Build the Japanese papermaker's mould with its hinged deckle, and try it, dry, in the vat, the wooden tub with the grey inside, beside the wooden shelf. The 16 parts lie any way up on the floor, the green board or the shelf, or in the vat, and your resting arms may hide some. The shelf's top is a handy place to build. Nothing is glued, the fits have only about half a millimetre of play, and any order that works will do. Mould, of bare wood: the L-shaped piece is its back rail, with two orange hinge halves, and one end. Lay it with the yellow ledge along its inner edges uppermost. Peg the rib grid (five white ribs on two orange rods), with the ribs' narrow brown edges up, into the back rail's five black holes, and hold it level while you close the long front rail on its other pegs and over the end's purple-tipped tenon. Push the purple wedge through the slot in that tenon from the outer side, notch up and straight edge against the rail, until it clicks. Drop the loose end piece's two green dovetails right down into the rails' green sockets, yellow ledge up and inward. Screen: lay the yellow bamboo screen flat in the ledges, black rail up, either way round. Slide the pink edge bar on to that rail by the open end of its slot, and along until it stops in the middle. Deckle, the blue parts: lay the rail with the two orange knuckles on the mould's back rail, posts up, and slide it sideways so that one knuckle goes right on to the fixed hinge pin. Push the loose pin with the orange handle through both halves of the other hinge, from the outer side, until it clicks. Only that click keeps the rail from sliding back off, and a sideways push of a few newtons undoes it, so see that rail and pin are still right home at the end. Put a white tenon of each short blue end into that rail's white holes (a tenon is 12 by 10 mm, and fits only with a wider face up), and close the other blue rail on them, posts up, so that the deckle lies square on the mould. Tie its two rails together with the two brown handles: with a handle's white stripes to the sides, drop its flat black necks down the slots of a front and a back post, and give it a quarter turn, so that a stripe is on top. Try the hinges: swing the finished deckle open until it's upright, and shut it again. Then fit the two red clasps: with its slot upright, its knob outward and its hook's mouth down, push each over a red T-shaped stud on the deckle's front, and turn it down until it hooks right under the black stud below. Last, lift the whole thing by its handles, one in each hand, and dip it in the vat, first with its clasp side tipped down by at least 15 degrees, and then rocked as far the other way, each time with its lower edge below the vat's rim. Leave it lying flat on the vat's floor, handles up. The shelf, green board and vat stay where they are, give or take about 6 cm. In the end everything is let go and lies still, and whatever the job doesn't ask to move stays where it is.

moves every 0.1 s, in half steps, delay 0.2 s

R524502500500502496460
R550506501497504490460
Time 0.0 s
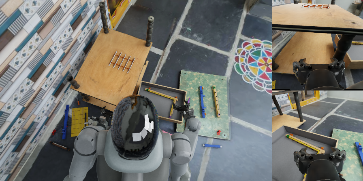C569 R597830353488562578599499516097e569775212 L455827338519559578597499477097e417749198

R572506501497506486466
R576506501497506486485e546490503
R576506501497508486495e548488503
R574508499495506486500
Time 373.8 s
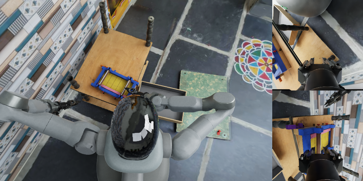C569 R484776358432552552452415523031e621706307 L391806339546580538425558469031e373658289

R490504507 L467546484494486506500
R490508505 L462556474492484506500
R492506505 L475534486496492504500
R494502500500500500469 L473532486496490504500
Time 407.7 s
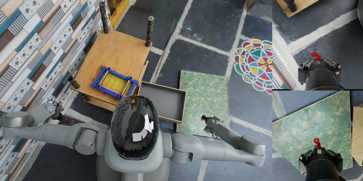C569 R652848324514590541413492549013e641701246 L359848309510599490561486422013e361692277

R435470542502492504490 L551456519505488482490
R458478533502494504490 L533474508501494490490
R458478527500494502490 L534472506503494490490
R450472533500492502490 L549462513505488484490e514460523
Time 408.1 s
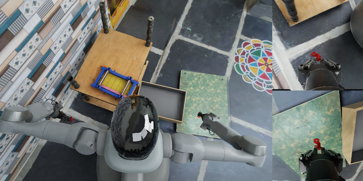C569 R642844329511590541411491545013e641701246 L367841312521598494564482426013e363684281

R431468543502490504490 L551454517505486482490
R458478529502494502490 L534472504501492488490
R452478529502494504490 L532472502501494490490
R444474534502492502490 L547460513505488484490
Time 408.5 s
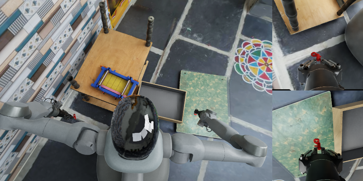C569 R633839334509591541409490541013e641701246 L376833316532595500568477431013e365677284

R431468543502490504490 L553454517507486482490
R452478527502494504490 L534474504503492490490
R454476527502494502490 L534472504503492490490
R444472530500492502490 L547460513505488484490
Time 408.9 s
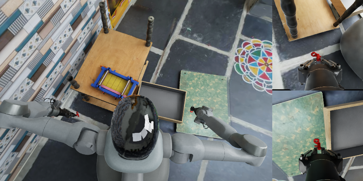C569 R624835339506591542407489536013e641701247 L384826319541591507571473435013e366672285

R428464541502488504490 L553452513505488482490
R452476527502492502490 L532470506503492490490
R453476525502492502490 L532472506503492490490
R444470528502490502490 L545460511505486484490
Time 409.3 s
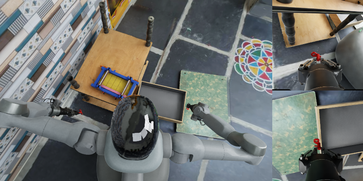C569 R614830344503591542406489531013e641703249 L393818322549586514573468439013e368667285

R430462537504490502490 L553452513505486482490
R450474525502494502490 L532472504503492490490
R449474523502492504490e498518504 L532470506503492490490
R444468526502490502490e498522506 L543460511505486484490
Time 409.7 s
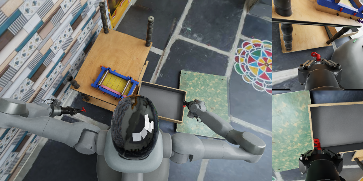C569 R605825348501590543404488526013e641705251 L401811325556580521574463444013e369663284

R430454539504488502490 L551452515507486482490
R450468527504492504490 L534472504503492488490
R451472523502492504490 L532470502503492488490
R445466524502490502490 L540458505503486486490
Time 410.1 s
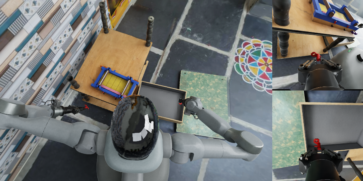C569 R596820352498590543403488521013e640708252 L408804328562573529575458449013e370661283

R428456531504488502490 L548452505503484484490
R451472519502492502490 L534468500503492488490
R435462524504488502490 L542458503505488484490
R418448531504484502490 L559434514506480476490
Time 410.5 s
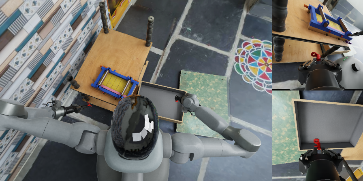C569 R586814356495590544402487514013e640711256 L416795329566565537574451454013e371657281

R392434539504480504490 L577430519506478472490
R396434537506480502490 L580436529508478471490
R408440530506482502490 L572454527506482474490
R421448521504486502490 L559470520505486478490
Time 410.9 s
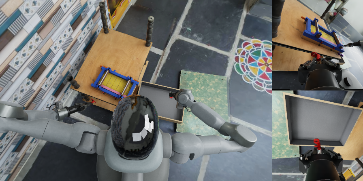C569 R572805361491589544401488505013e639715262 L426783334569552550572442461013e372655278

R429452521504486502490e486526539 L551476521503486482490
R451468515504490502490 L533484512501490488490e489518481
R453468513504492502490 L527486508501494490490e489516481
R445462512504488502490 L525490510499492490490
